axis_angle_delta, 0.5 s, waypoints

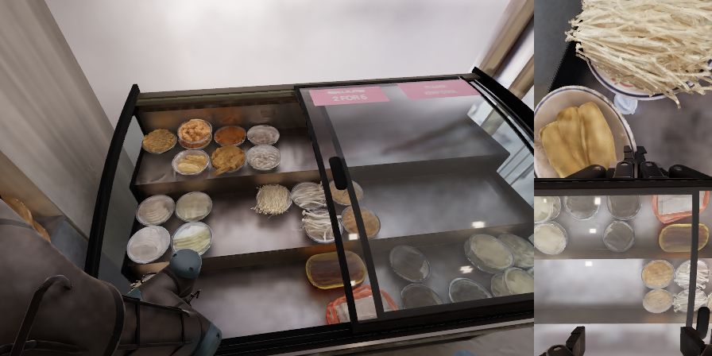R 373 -471 616, 47 -1 -88, 1 100 -1, 87. L 362 335 43, -22 38 -90, 45 -77 -44, 5. Camera 135 52 923, 67 -8 -74, -12 -99 0

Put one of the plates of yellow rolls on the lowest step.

left position: -0.2 0.1 -0.7; rotation: 0.57 0.68 0.46 0.3; gripper: 0.2
